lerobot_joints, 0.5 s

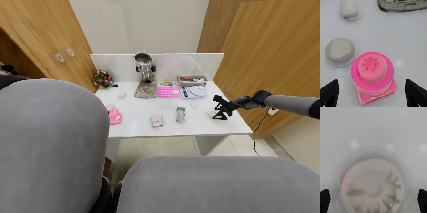R joints -47 69 -61 -88 31 13 -45, 493 -318 30, 22 41 -89, 88 -47 0, 88. L joints -44 108 -82 -122 70 -23 -1, 400 372 144, 85 -17 -50, -20 -98 0, 66. Torso joints 560. Base. Camera 67 61 534, 70 0 -72, 0 -100 0
{"right_j1.pos": -46.7, "right_j2.pos": 69.0, "right_j3.pos": -61.2, "right_j4.pos": -88.5, "right_j5.pos": 30.6, "right_j6.pos": 13.3, "right_j7.pos": -44.5, "right_grip.pos": 98, "left_j1.pos": -44.2, "left_j2.pos": 107.6, "left_j3.pos": -82.1, "left_j4.pos": -121.5, "left_j5.pos": 70.5, "left_j6.pos": -22.7, "left_j7.pos": -1.3, "left_grip.pos": 74, "t1.pos": 560.0, "forward.pos": 0.0, "left.pos": 0.0, "turn_left.pos": 0.0}

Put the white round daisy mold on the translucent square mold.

{"right_j1.pos": -45.6, "right_j2.pos": 67.5, "right_j3.pos": -60.9, "right_j4.pos": -87.3, "right_j5.pos": 30.0, "right_j6.pos": 12.9, "right_j7.pos": -44.0, "right_grip.pos": 100, "left_j1.pos": -44.2, "left_j2.pos": 107.6, "left_j3.pos": -82.1, "left_j4.pos": -121.5, "left_j5.pos": 70.5, "left_j6.pos": -22.7, "left_j7.pos": -1.3, "left_grip.pos": 76, "t1.pos": 560.0, "forward.pos": 0.0, "left.pos": 0.0, "turn_left.pos": 0.0}
